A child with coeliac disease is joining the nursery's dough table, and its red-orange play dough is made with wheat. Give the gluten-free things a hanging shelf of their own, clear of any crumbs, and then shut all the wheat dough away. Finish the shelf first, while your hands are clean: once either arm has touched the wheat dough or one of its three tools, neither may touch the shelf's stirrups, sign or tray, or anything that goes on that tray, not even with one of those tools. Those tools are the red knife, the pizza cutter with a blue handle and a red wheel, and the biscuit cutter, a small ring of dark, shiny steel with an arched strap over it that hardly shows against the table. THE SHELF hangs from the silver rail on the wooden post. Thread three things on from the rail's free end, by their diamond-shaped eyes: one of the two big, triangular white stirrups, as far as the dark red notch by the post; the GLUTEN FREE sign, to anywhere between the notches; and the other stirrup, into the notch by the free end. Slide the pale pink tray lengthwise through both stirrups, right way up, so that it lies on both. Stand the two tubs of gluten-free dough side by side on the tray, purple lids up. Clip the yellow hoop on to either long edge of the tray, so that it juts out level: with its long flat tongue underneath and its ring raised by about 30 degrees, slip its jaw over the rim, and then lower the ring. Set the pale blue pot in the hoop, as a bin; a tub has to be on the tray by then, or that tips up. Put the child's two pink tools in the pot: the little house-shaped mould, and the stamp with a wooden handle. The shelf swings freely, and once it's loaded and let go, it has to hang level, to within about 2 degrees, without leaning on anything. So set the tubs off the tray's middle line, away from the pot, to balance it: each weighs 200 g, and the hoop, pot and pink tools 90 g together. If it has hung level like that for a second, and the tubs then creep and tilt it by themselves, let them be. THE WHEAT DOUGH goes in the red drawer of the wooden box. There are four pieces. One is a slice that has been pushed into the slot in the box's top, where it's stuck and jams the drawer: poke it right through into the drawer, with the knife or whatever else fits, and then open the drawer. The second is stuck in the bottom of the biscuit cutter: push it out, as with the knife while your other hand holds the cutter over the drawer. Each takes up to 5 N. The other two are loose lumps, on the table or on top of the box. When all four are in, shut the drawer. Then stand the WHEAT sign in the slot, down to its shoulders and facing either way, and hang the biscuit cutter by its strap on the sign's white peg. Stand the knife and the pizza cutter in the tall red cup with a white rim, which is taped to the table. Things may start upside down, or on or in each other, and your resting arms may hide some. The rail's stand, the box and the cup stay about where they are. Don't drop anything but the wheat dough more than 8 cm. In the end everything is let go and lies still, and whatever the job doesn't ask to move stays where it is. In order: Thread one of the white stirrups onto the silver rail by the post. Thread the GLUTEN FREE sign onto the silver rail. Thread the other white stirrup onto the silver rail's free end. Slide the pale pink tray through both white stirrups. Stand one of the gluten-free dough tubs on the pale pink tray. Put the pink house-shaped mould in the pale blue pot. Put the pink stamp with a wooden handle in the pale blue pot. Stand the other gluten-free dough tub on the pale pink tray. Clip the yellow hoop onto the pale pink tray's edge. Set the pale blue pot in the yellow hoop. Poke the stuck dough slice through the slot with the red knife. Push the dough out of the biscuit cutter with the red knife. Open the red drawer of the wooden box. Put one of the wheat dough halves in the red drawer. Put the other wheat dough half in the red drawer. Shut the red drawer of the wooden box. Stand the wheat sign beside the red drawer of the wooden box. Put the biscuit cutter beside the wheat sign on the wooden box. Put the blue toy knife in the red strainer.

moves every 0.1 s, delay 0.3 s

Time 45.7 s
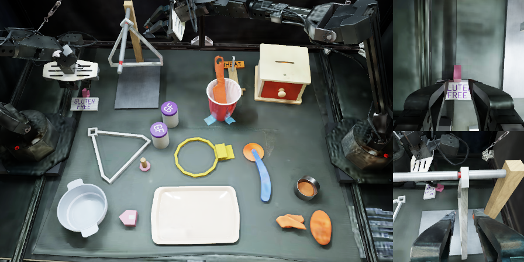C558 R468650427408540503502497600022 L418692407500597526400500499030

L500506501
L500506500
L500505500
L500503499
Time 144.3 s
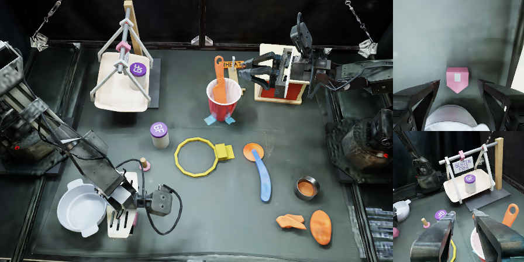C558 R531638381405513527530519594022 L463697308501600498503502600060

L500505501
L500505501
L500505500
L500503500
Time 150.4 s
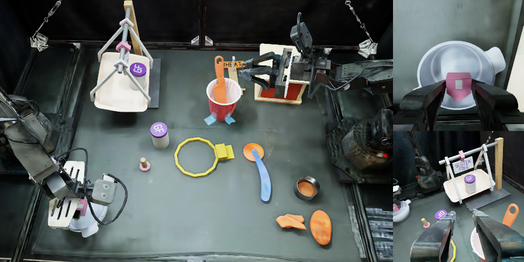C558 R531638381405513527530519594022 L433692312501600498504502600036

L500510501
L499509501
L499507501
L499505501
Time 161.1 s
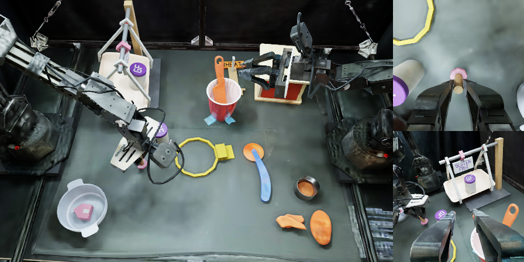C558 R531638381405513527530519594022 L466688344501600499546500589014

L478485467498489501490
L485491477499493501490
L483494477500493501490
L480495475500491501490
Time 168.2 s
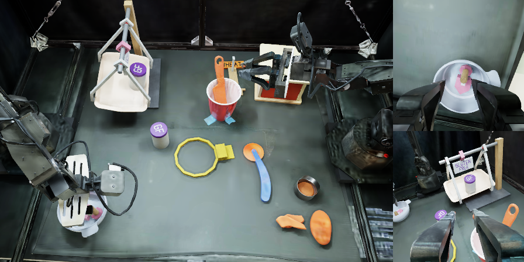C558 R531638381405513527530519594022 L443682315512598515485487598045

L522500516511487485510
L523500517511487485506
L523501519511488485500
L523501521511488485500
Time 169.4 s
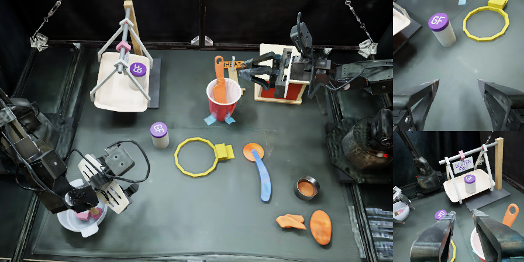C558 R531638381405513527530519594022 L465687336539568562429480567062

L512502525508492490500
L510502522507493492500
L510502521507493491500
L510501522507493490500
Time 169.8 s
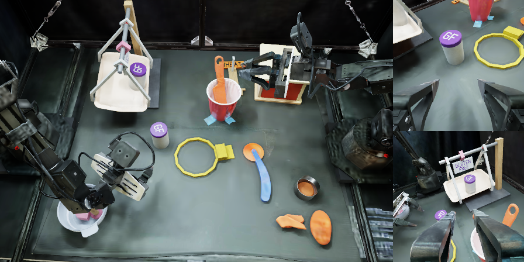C558 R531638381405513527530519594022 L471690346540553574417488554062

L509499517505495492500
L508499514504496494500
L507499511504496494500
L506498510504497495500
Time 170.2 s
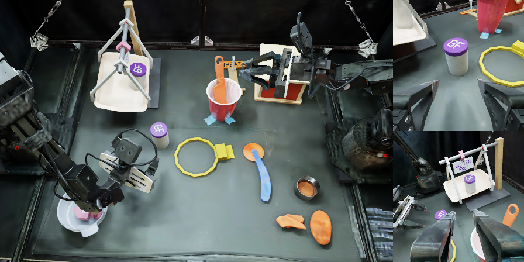C558 R531638381405513527530519594022 L474692352540544580412493547062

L506498509503497495500
L506498510503497495500
L506498509503497495500
L505497508503497496500
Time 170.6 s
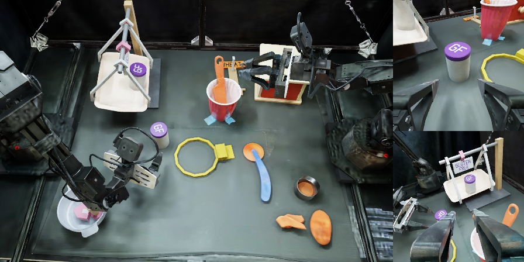C558 R531638381405513527530519594022 L475693355539539583410497544062

L504497506502498497500
L504496504501499498500
L503496503
L502496502
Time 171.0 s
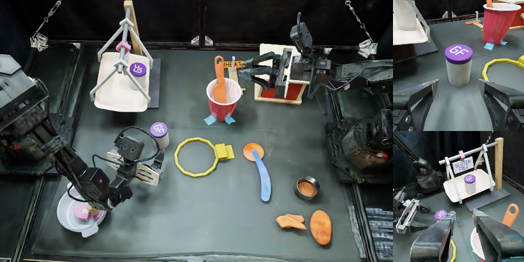C558 R531638381405513527530519594022 L476693357538536585409499541062

L502496502
L502496502
L502496502
L502497501
hold
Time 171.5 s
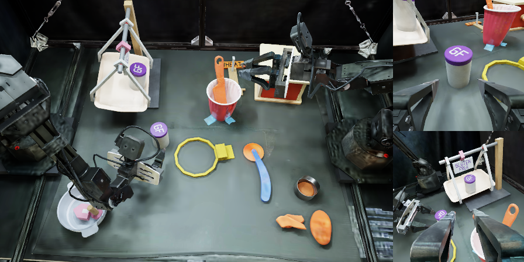C558 R531638381405513527530519594022 L477693358538536585409499541062

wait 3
L502501504
L504503508
L506505514
L506506515
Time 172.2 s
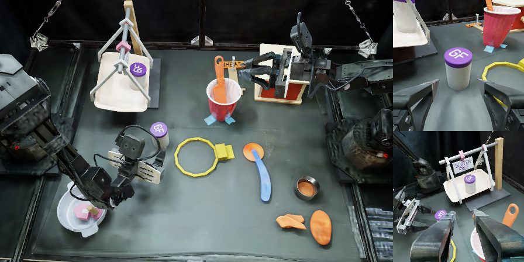C558 R531638381405513527530519594022 L477692358538535585409500541062

L504507515
L501508512
L499507508
L499507507
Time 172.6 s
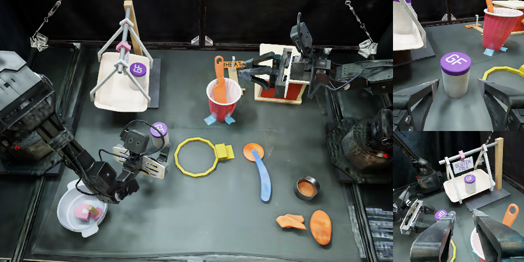C558 R531638381405513527530519594022 L480693363539535585409502541062

L499507507
L500507509
L500507509
L498507507
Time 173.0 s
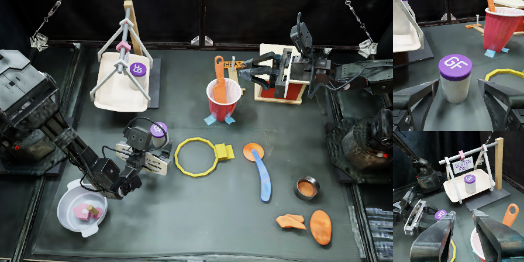C558 R531638381405513527530519594022 L481694365539535585409502541062

L498506506
L497506504
L497505503
L496504502
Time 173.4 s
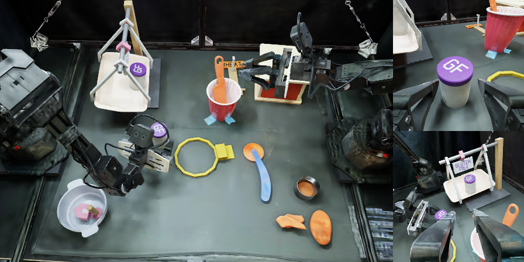C558 R531638381405513527530519594022 L482695367539535585409502541062

L496505501
L496505501
L497503501
L499502501
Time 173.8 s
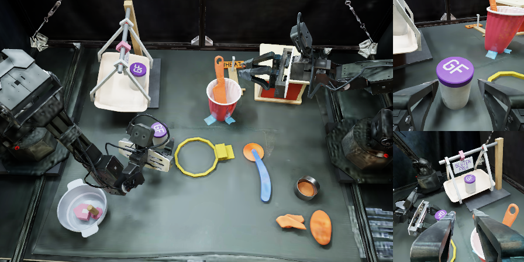C558 R531638381405513527530519594022 L482695367539535585409501541062

hold
hold
hold
hold
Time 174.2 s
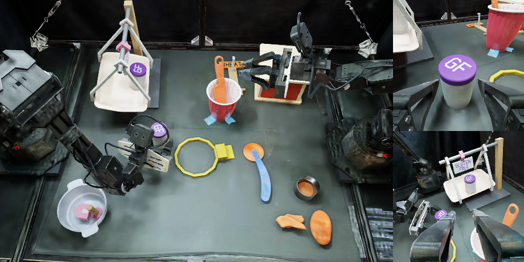C558 R531638381405513527530519594022 L481696368538535585409500541062

L500500500501500500460
L500500500501500499460
L500500500500500499460
L500499500500500500460
L500499499500500500460
L500499500500500500460
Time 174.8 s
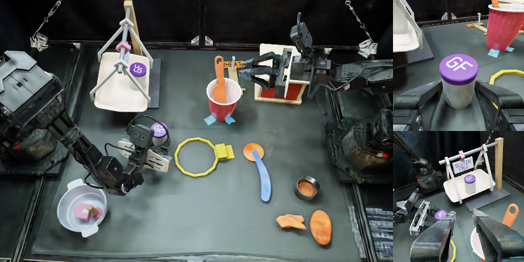C558 R531638381405513527530519594022 L481696368538535586409500541046

L500499500
L500499499
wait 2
L500496499
L500492499
L497478500500498500490
L495466500501497501490
L481457501501492503490
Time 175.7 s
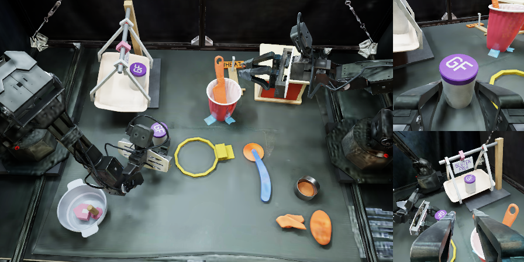C558 R531638381405513527530519594022 L481696368538535586409500541046

L468454502501488506490
L462461503501487507490
L465472503500488506490
L470481503500490505490
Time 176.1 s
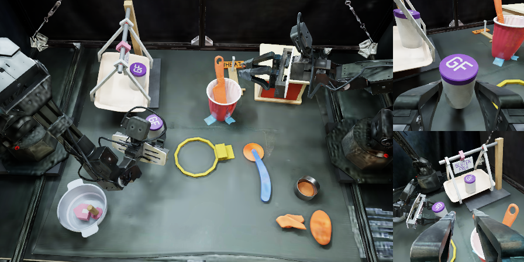C558 R531638381405513527530519594022 L475684369528536589405494532046

L476485503500492504490
L485489501500495503490
L488491502500496502490
L489492503500497502490
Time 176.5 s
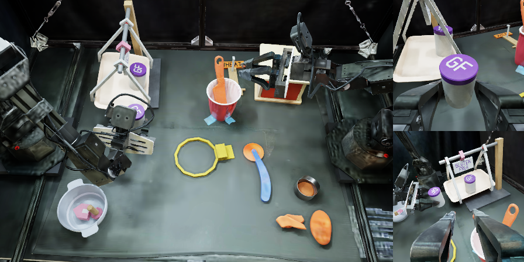C558 R531638381405513527530519594022 L464676370513537592403487519046

L490493503500497502490
L492494503500498502490
L493494503501498502490
L494494504501498502490
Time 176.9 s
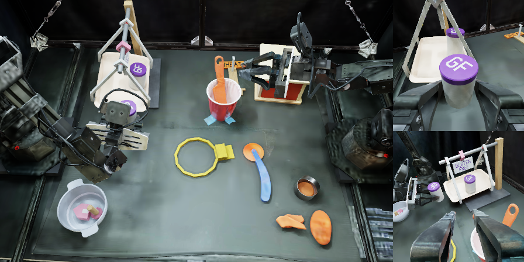C558 R531638381405513527530519594022 L459674371507537592402484514046

L493495504500498502490
L496496503
L497497504500498500490
L498497504
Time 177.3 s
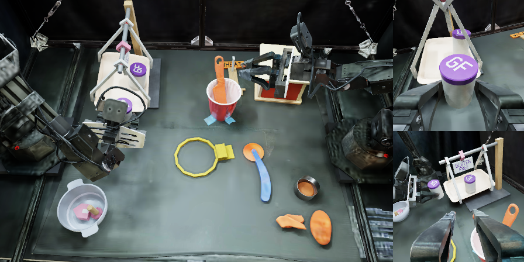C558 R531638381405513527530519594022 L457673372504537593403481512046

L499497504
L500498502
L501498502
L501498502
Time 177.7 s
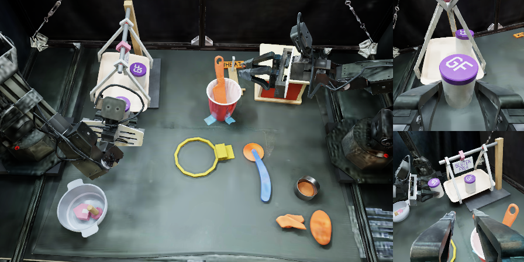C558 R531638381405513527530519594022 L456672373503538593402481511046

L501498502
L501498501
L501498500
hold
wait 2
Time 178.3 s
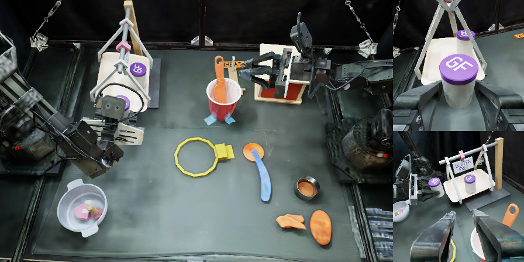C558 R531638381405513527530519594022 L456672373502537593402481510046

hold
L500500505
L500501510
L499502520500500501490
L498503527
L498503529
L498503528
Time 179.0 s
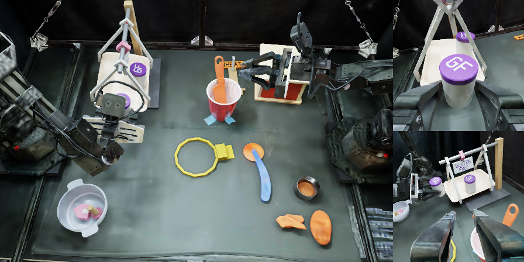C558 R531638381405513527530519594022 L456672376503537593402481510046

L498502517
L499503515
L499504514
L499503514
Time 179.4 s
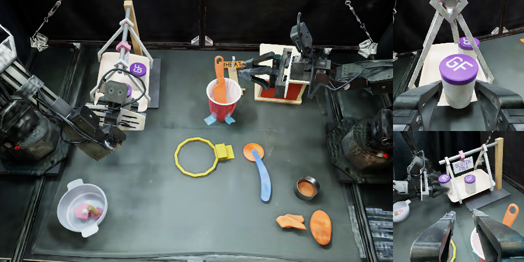C558 R531638381405513527530519594022 L455672385502537593402481509046

L500505511
L501507508
L501508507
L500508506
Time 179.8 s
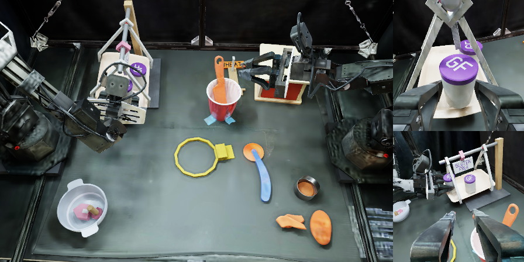C558 R531638381405513527530519594022 L456673390502537593402481510046

L499510504
L500511503
L499510501
L499508501
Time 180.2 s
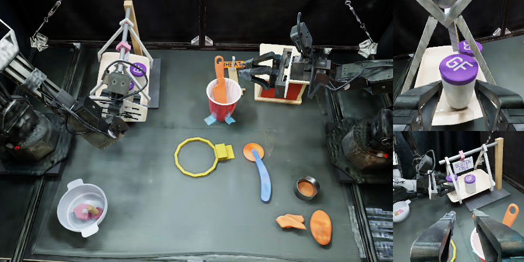C558 R531638381405513527530519594022 L456674392503537593402481510046

L498507501
L498506501
L498505501
L498504501
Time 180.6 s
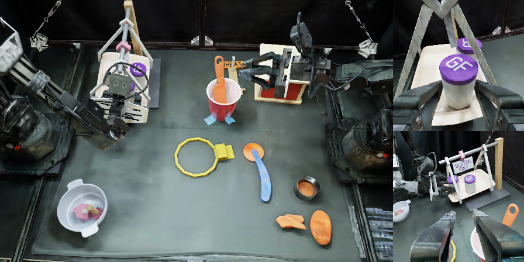C558 R531638381405513527530519594022 L457676392503537593402481511046

L498504501
L498504500
L499502500
hold
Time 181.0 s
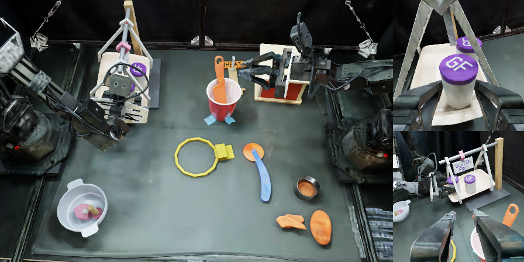C558 R531638381405513527530519594022 L456677392503537593402481511046

hold
hold
L500500500501500500514
L500500500501500500511
L500500500501500500509
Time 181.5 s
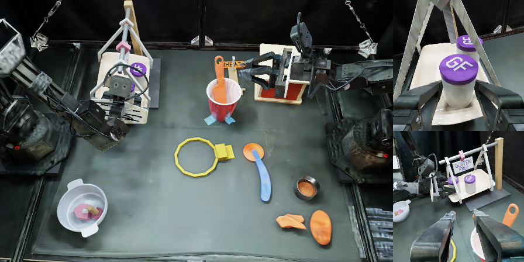C558 R531638381405513527530519594022 L456677392502537593403480510046

hold
hold
hold
L500500498
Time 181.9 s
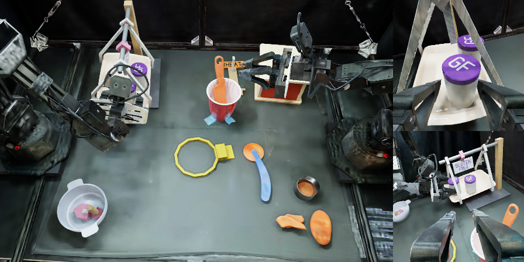C558 R531638381405513527530519594022 L456677392502536593402480510055

L500499497
L500497491
L500495486
L501492479
L503490475
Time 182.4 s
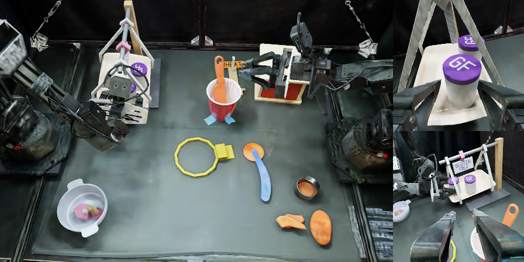C558 R531638381405513527530519594022 L456677392502536593403480509055

L506490472496499498494
L509492470494498498494
L516498468489496496490
L523503466485495495493
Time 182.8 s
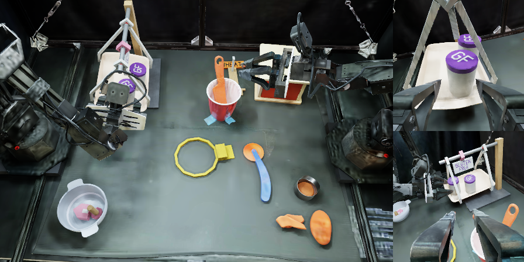C558 R531638381405513527530519594022 L456675384501536593403480509054

L519504475488496496500
L522507476487496496492
L526509473484496495492
L524508477486496496500
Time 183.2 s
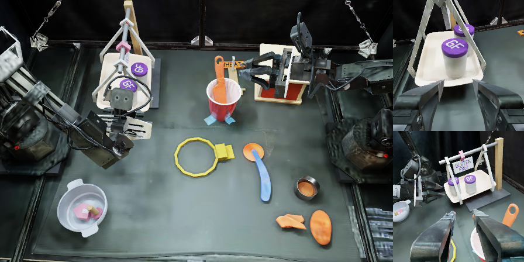C558 R531638381405513527530519594022 L461675374498548588401485506044

L526509478485495496493
L529511476483494495493
L525509481486495496500
L527509480485495495500
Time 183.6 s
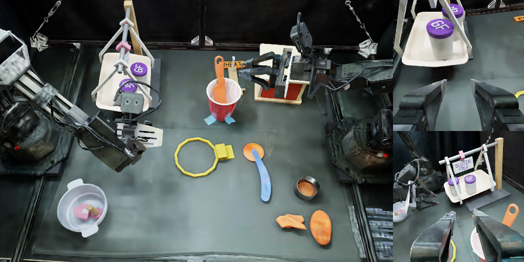C558 R531638381405513527530519594022 L468678366495562579401490502034

L531511478483494495500
L527508482486495495500
L527508483486495494500
L528508482485495494500
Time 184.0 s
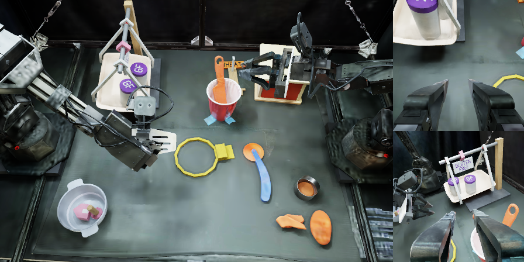C558 R531638381405513527530519594022 L476683358493575566400494497030

L528507483485496494500
L525505486487496495500
L522504489489497495500
L519502490490497495500
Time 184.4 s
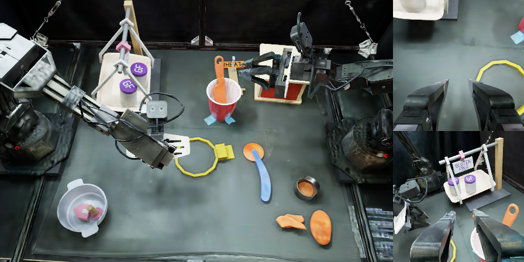C558 R531638381405513527530519594022 L485687352493586551401497490030

L517500492491498496500
L515499494493498496500
L514499495494499496500
L512497496496499497500
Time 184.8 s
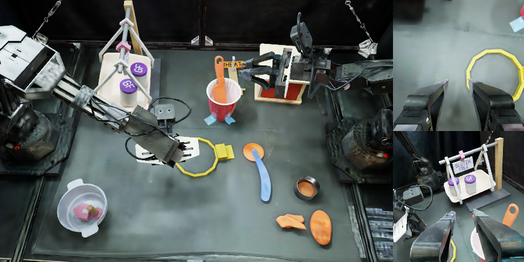C558 R531638381405513527530519594022 L489690349493590543401499486030

L512497497495499497500
L512498497494499497500
L513498497493499496500
L511497498495499496500
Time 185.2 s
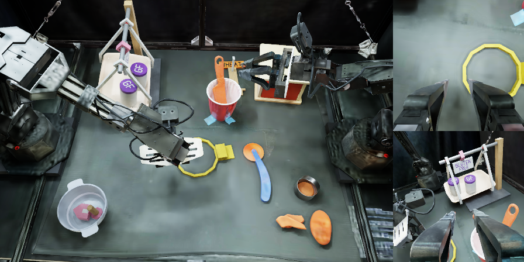C558 R531638381405513527530519594022 L491691347493592538401499484030

L509495498497500497500
L508494498498501497500
L507494499499501497500
L507493499499501497500
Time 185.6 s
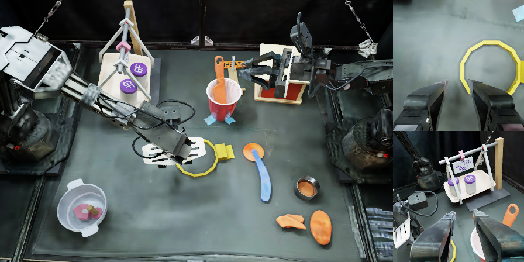C558 R531638381405513527530519594022 L492692347493594534401499483030

L507493499499500497500
L506494499
L504495500
L503496500
L502496501
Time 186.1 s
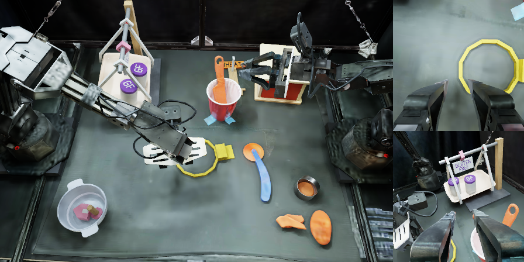C558 R531638381405513527530519594022 L493692346494594534401500483030

L502496500
L501497500
hold
hold
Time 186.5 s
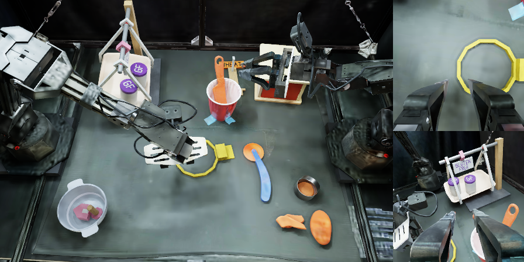C558 R531638381405513527530519594022 L494691346495594534401501483030

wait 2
L500505502
L499510504
L498517507
L496521508
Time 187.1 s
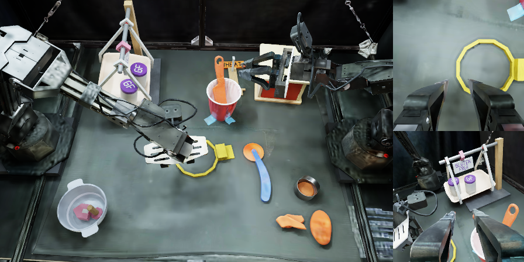C558 R531638381405513527530519594022 L494691346496594533401502483030

L495524508
L494523507501500503500
L494521506501500503500
L493520505501500503500
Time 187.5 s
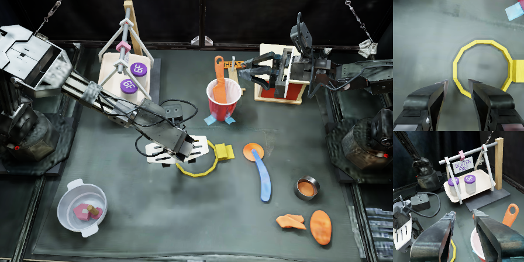C558 R531638381405513527530519594022 L495694348499595533401504484030

L493519506501499503500
L492519506501499503500
L493517504501499503500
L493515504501499503500
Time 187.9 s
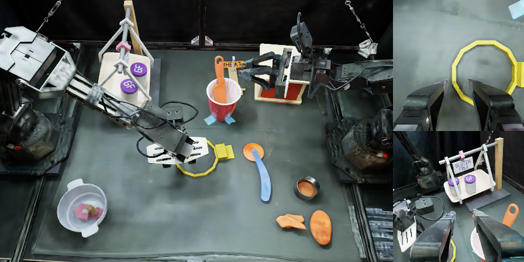C558 R531638381405513527530519594022 L495698349499595533401504484030

L493515504501499503500
L493514504501499503500
L493512503501499503500
L493511502501500503500
